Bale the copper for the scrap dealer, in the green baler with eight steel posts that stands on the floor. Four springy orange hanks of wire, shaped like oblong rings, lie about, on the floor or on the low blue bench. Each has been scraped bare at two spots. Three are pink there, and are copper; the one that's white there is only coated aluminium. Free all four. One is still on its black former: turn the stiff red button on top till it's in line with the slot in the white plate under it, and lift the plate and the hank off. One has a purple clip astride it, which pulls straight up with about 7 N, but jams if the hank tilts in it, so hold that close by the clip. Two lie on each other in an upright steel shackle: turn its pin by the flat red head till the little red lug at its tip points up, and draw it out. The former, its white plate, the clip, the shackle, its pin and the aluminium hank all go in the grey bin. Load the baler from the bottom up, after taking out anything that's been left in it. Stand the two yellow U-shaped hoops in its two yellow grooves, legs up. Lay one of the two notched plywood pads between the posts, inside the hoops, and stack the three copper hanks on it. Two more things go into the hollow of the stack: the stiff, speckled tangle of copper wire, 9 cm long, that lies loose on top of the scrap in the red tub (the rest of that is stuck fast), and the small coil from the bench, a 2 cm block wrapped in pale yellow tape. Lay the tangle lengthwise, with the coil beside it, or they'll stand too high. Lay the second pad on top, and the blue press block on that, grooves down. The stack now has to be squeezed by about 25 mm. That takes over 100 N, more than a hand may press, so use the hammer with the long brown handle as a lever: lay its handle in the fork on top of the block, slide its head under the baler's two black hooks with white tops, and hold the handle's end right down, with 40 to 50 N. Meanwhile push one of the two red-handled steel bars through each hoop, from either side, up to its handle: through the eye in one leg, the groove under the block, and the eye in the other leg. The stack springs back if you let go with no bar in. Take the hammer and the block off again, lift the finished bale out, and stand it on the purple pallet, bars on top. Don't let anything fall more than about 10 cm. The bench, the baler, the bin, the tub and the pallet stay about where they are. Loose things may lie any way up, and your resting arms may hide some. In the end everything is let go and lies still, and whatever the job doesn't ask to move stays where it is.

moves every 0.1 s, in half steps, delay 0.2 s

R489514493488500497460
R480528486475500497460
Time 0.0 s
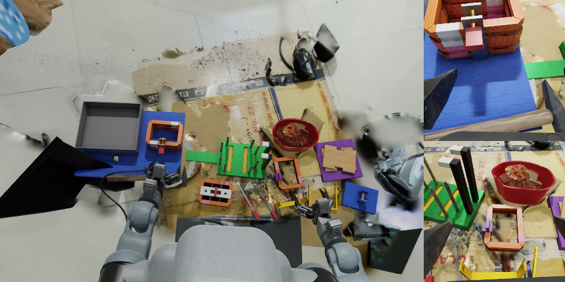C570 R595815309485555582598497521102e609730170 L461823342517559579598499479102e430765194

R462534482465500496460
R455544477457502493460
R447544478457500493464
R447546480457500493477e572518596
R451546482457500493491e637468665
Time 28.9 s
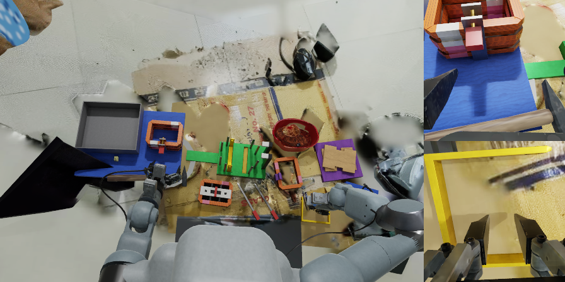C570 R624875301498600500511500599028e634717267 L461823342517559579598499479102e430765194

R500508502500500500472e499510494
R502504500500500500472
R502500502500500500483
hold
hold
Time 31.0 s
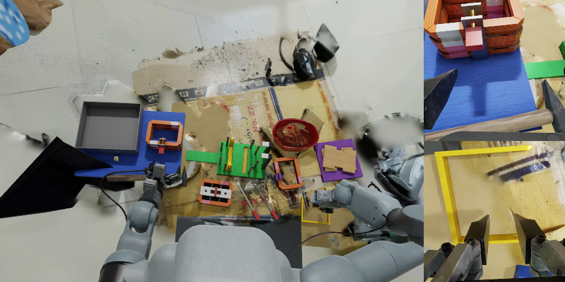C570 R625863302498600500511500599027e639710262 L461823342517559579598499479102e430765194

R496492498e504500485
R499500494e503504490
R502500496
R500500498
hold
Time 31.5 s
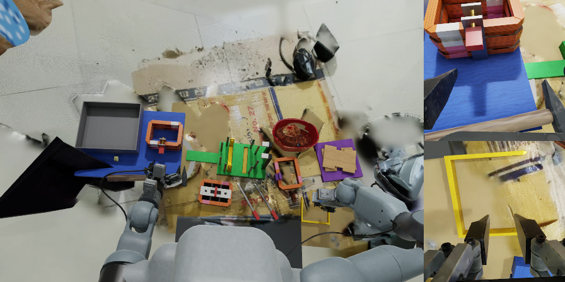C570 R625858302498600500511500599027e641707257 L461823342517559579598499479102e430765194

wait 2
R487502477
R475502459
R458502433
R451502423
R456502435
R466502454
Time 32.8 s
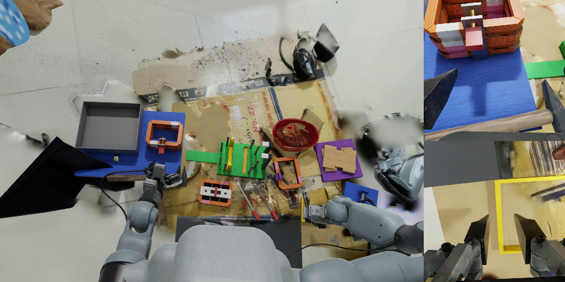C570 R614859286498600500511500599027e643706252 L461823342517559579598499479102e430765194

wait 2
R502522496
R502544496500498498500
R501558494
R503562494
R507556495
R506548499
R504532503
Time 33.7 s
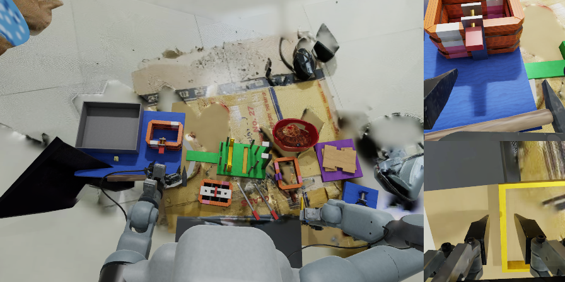C570 R614870285498600500510500600027e640713257 L461823342517559579598499479102e430765194

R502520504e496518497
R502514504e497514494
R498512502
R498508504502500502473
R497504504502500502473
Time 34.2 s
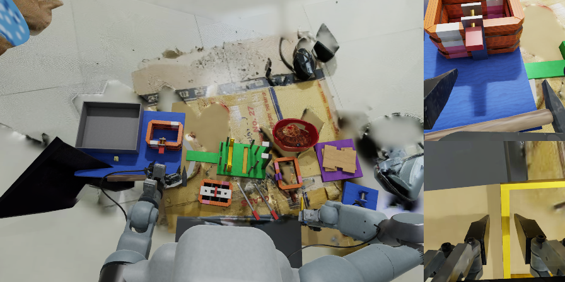C570 R615876284499600500510500600027e637718259 L461823342517559579598499479102e430765194

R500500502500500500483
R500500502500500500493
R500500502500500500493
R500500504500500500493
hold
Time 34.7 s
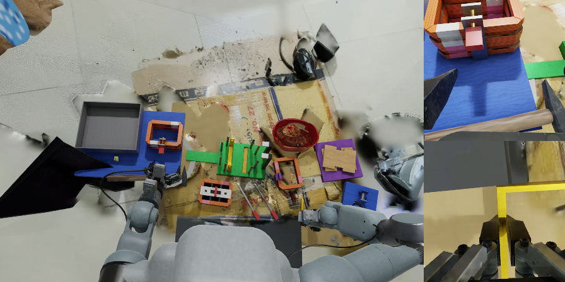C570 R614877284498600500509500600008e637719259 L461823342517559579598499479102e430765194

R500500504
R500500504
R498500504
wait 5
R500488502 L520478514509504507460
R500476502 L538456528520510512460
R500464498 L566426544530516517460e465504530
R498458496 L573414554535518524460e461508545
R481428506508494503493 L589404552539522524464
R466400518515488506493 L586404548541522523476
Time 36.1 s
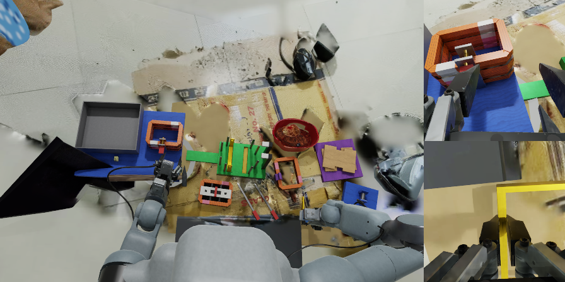C570 R615872285499600501510499600008e639715256 L468812349517548586595514473055e427766198

R437394532526480513493 L583406540541520523490
R417398546534474516493 L581408535543518525500
R407404545534472516493 L580412525545518523500
R407406549534470518493 L577414517545516523500
R405410552535468520493e506478447 L574418511543516523500
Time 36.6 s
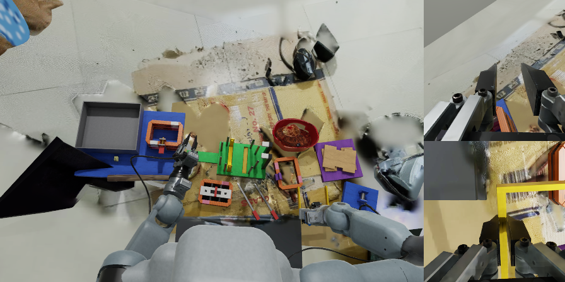C570 R604848295490597521493478597008e645701243 L489786360526516595583547470025e423769210

R408412555537468520493e503484457 L575418507545516521500
R404420558537468522493 L568424500547516521500
R404426558535466522493 L568432494545516521500
R404436560533464522493 L563440488545514521500
R403442566533464524493 L562440482547516521500
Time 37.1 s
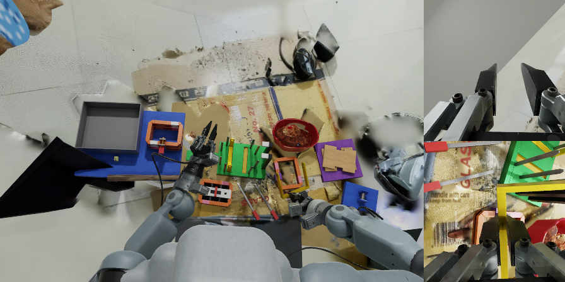C570 R580827310463581545473444579008e646697235 L508764361539482590567573486025e421772223

R404456570533464524493 L560448479547516521500
R406466572531464524493 L558448477547514519500
R406480572527464525493 L557458473547516519500
R408490573525464523493e467576578 L555462471547516521500
R432500556518472518493e469568558 L547474472547516521500
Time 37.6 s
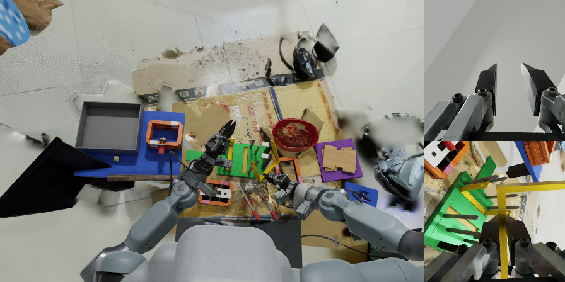C570 R552814327430554547468418547008e644705247 L524747355556454569552584513025e420773236

R459504543512484513493 L544478466547518519500
R486508522504492503493 L540492467545518521500
R499504508 L540496465545518521500
R504502500 L536502465545518521500
L534504464545520521500
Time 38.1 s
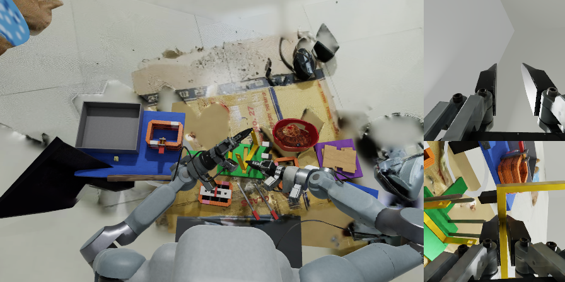C570 R538813338416539538471409530008e638717260 L536740346573443538542581540025e418771251

L528512468545520521500
L525516471545520521500
L517524478543520523500
L514526480543520525500
L506534485544520527500
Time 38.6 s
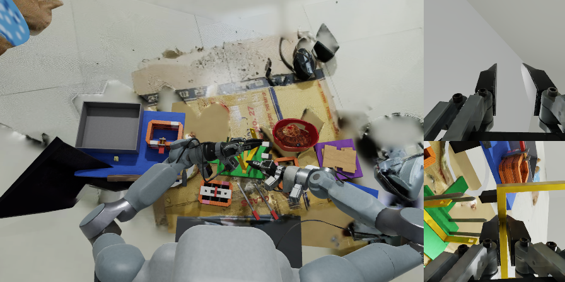C570 R539813339417540538470409530008e638717260 L545742334588452496538564567025e418764271

L502538486542520527500
L497544492542518527500
L495546493542520527500
L490546499540520529500
L486546504538520532500
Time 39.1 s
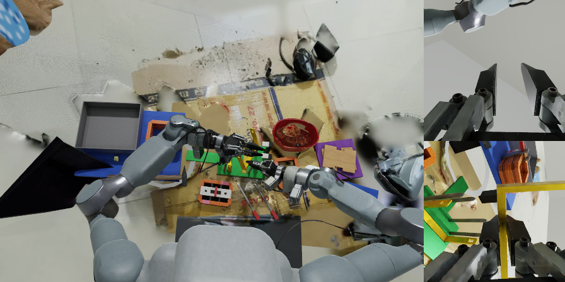C570 R539813338417540538470409530008e638716260 L546751329592479467539546580025e417754286

L477544511538518534500
L472544515538518534500e491424556
L463542525537516536500e490416554
L453544532535516540500
L446542537533514540500
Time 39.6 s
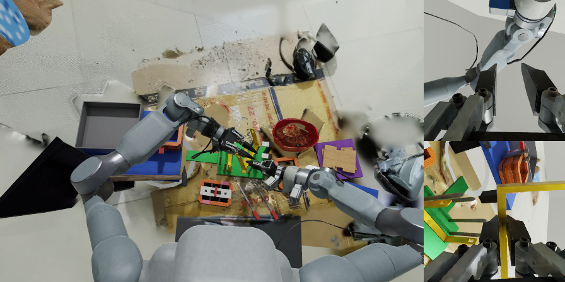C570 R539813338416540538471409530008e638716260 L542764330585520451543528586025e416739301

L446540541533512540500
L446538539531512541500e502414536
L450534536531514539500e506408536
L459530531526512531500
L474520519517508520500
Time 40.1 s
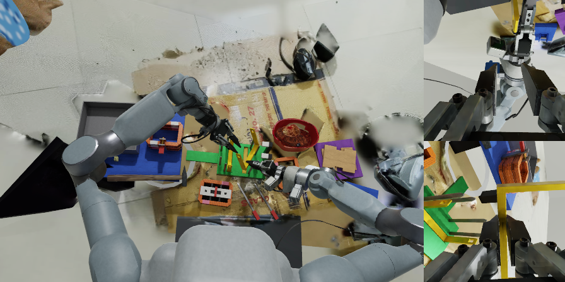C570 R539813338416540538471409530008e638716260 L527777340560566455546517587025e416719311

L487510506507504509500
Le500478504
Le500482504
L496502502
hold
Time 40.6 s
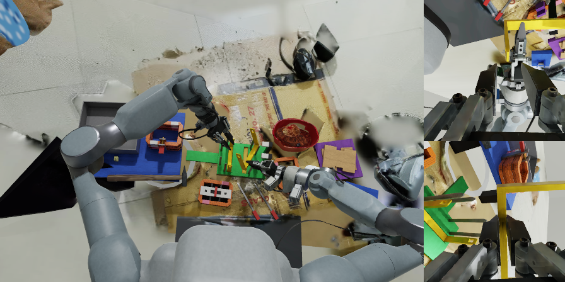C570 R539813338416540538471409530008e638716260 L523781343549577460549514586025e417710314

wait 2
L513520490502498500500
L526538479
L528546466498498500500
L529542470e510506503
L523536475e511500505
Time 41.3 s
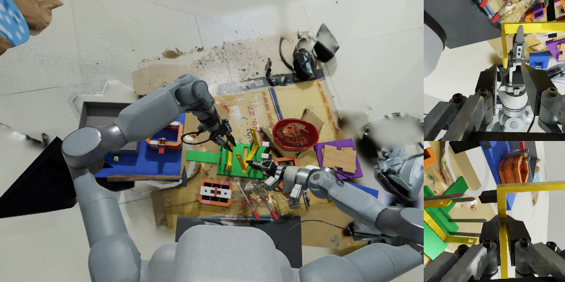C570 R539813338416540538471409530008e638716260 L526785342550578462547513587025e418710314

L518532480
L511516489500502500476
L505506493500502500476
L502500500500500500486
hold
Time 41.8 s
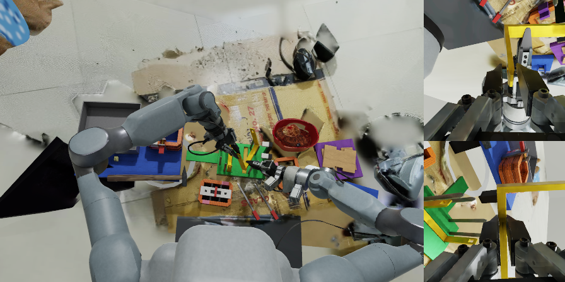C570 R539813338416540538471409530008e638716260 L530792337550578461547513587010e420712315

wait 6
R500500502500500500514
R500500502500500500514
R500500500500500500511
hold
R527486489
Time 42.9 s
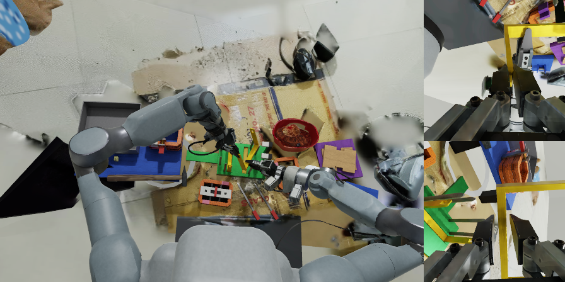C570 R539813338416540538471409530018e638716260 L530793337550578461547513587006e420712315

R553474475
R561474475
R546476476
R520486485
R505496495
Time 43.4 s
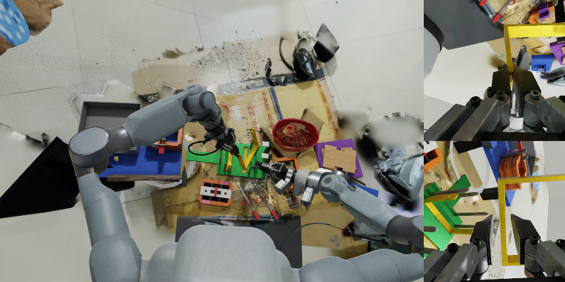C570 R548809334417540538471409530020e641711254 L530793337550578461547513587006e420712315

R496498498
hold
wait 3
R530502496 L509494505504490503496
R558502495 L518490512509478509496
R573504501 L526520513512470513496
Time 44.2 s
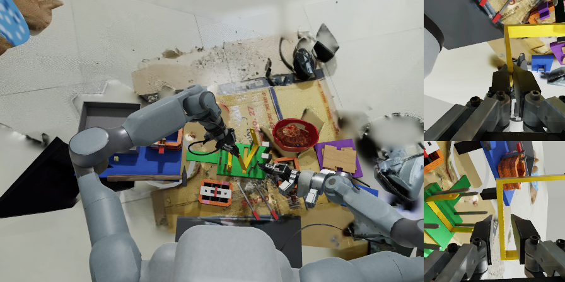C570 R550807333416539537471409530020e642709251 L531793338550578463545513588006e420713315

R563502501 L532556514514464514496
R534502502 L527596503510468513496
R516504502 L526612497507476509496
L514610496505486505496e528538497
L504598498502492504496e526524501
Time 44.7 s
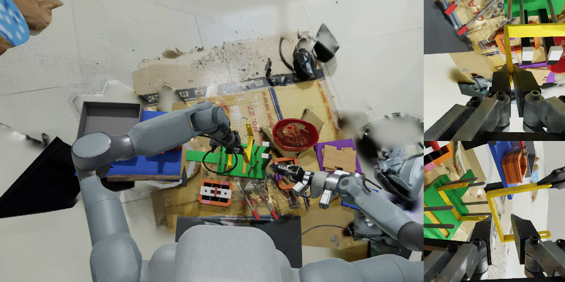C570 R562808332416540538471409530020e643707249 L536803344548586485519506598005e420717314

L495582505500496504496
L496572500
L496570500
L496572500
L496572500
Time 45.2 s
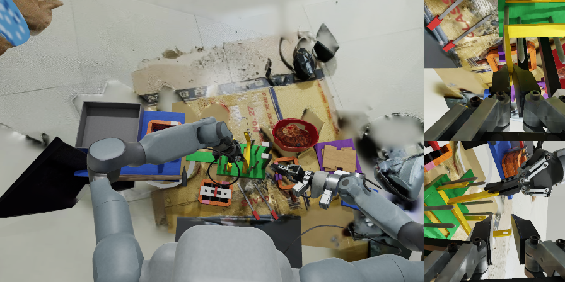C570 R562808332416540538471409530020e643707249 L538826343547588490511505599005e426726313

L494570501e526520497
L494562501e524518497
L494554501
L496530502
Re499494508 L496512502
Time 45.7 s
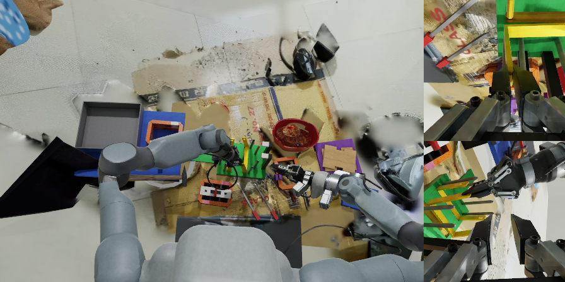C570 R563808332416540538471409530020e643707249 L538844343547588490511505599005e432733311

Re499494508
R498498504
R498496504
R498498504
R498498504
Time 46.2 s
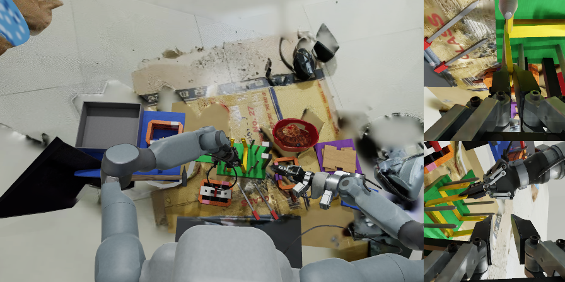C570 R563808332416540538471409530020e643707249 L538846343547588490511505599005e434734311

R498498504
R498498504
R498498504
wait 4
L502504500
L506510499
L504512498
L502512496
L498510498
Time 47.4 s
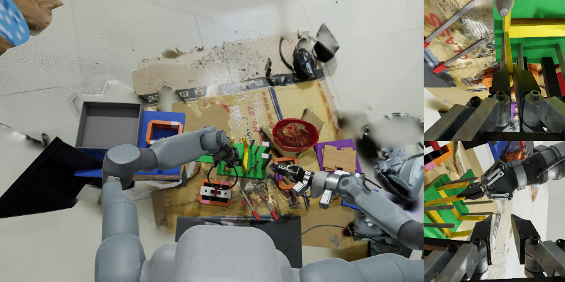C570 R563808332416540538471409530020e643707250 L539847344547588491511505599005e435735311

L500508498
L496506502
L493502505
L491502505
L489502507
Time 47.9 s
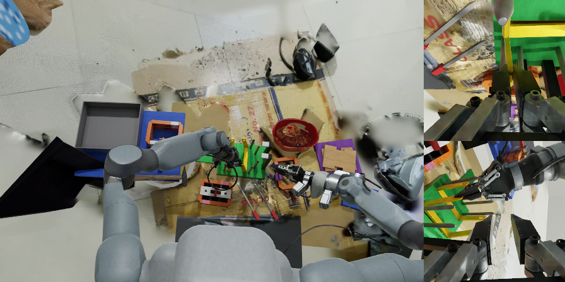C570 R563808332416540538471409530020e643707250 L538849344547588491511505599005e435735311

L491504507
L493504507
L495504505
L495506505
L495506505
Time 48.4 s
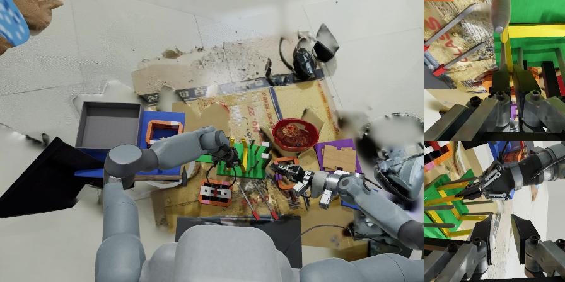C570 R563808332416540538471409530020e643707250 L538849344547588490512505599005e435735311

L495504505
L495504505
L495504505
L495504505
L495504505
L495504505
L495504505
L495502505
L495502505
L495502505
L495502505
L495502505
L502502504501500510496
L508502503502500518496
L514500502502502520496
L514502500504502518496
L512504499506500515496
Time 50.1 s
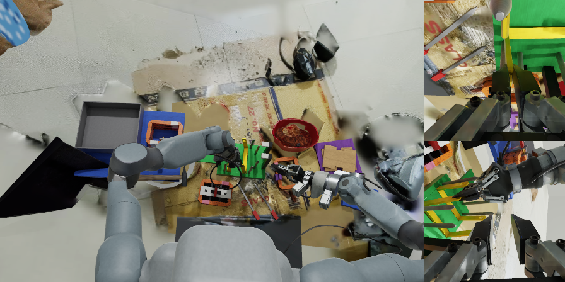C570 R563808332416540538471409530020e643707250 L539850344540591490511506599006e440735312

L510506497508500513496
L508506497507502509496
L508508497507502509496
L507508495507500509496
L505506495507500507496
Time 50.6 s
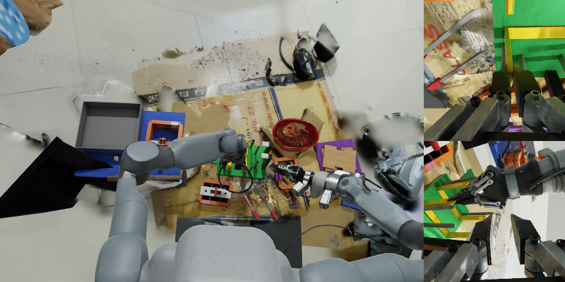C570 R563808332416540538471409530020e643707250 L542851343528596494511503599006e448734314

L502504498
hold
hold
hold
R528516501503498488540 L500502500500502500515
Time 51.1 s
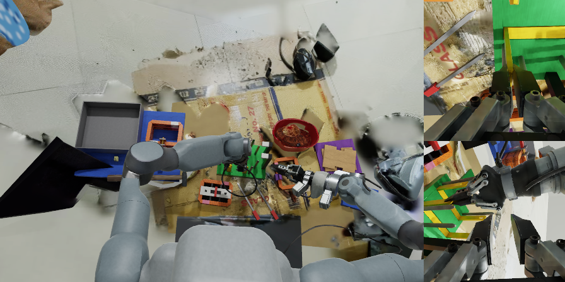C570 R563808332416540538471409530020e643707250 L543852342524597497511500599006e450734314

R557532503503494475540 L500502500500502500515
R596548509506490463538 L500500498500500500512
R614558511507488455520 L507496491
R622564512506490453509 L507482487
R620562512506488453500 L509466487
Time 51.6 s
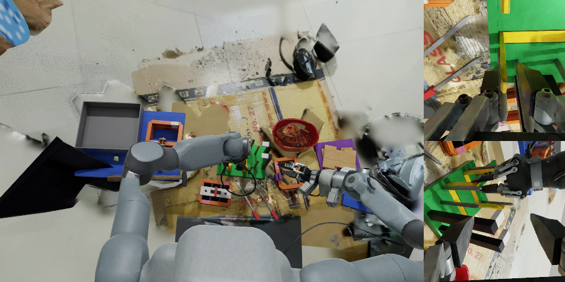C570 R572814333422552535455415526061e643705249 L542852344524597499511499599018e450734314

R620564510504488453500 L511448489e490462519
R618562512506488453500 L513438488e488452522
R618562510506488451500 L507442491
R616562510506488453500 L507448487
R614562509504488453500 L508468485
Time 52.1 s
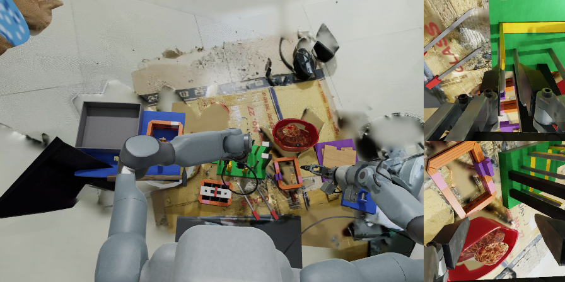C570 R603830335447579531420442513069e643704250 L542843344524597499510499600019e448728317

R618564506504488453500e493524511 L510486485e505476509
R613562505505488455500e491530509 L506498483e509478509
R611560505505490455500 L505498489
R583546504504492465500 L507498487
R558534499501494478500 L508498485
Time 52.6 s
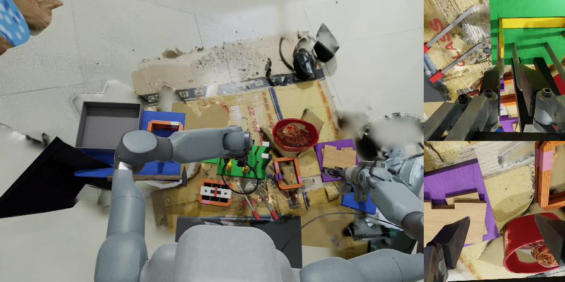C570 R635847339486594532401486499069e642708254 L542837344524597499510499600019e446722319

R532518494501496488500 L509498487
R513508494 L509496487e509488505
R503504494 L508496485e507488505
R503504494 L507498489
R503502494 L506500485
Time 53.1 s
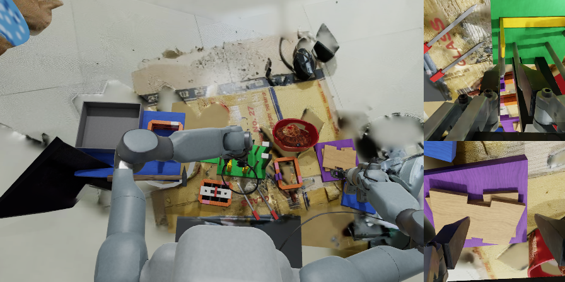C570 R645852340498594534400500495069e640711257 L542837344524597499510499600019e447721319

R501502494 L508498485
R501502494 L506498485
R503502494 L506498485
R503502494 L507498487
R503502494 L507498487
R503502494 L507498487
R503502494 L507498487
R503502494 L507500487
R502502496 L507498487
L505498489
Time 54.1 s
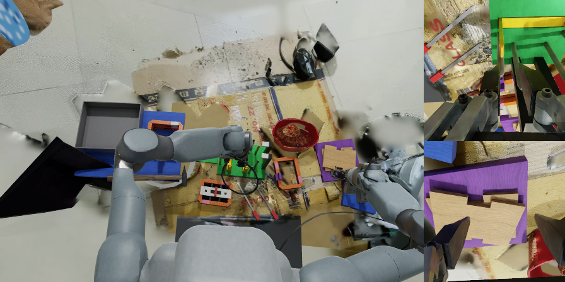C570 R645852339499594534400500495069e640711257 L542837344524597499510499599019e447720320

L505500489
L505500489
L505500489
L505500489
L505500489
L505500491
L503500494
L502500496
L502500496
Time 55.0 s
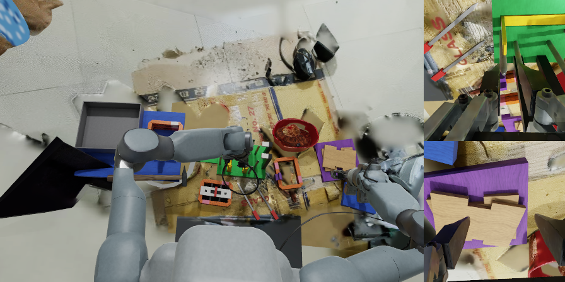C570 R645852339499594533400500495069e640712257 L542837343524597498511499599019e447720320

hold
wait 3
R499520506
R498540514
R496554521498498502500
R505558522
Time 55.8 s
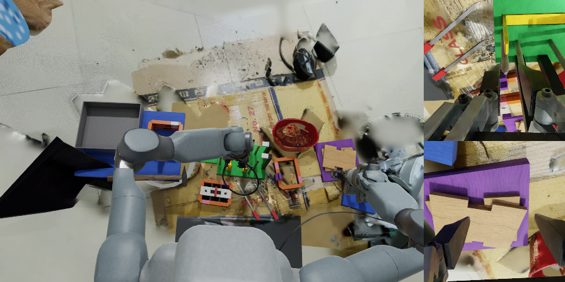C570 R645855340499594533400500495070e639713259 L543837342524597498511500599019e447720320

R510550519
R510542515
R509528511
R507516509
R505510507
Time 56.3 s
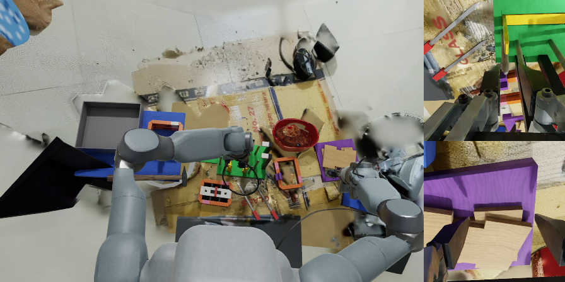C570 R644867344497595532400499494070e632724267 L543837342524597498511500599019e447720320

R501510508
R499506506502502500460
R501500506502502500460
R499498506500500500460
R498498504500500500460
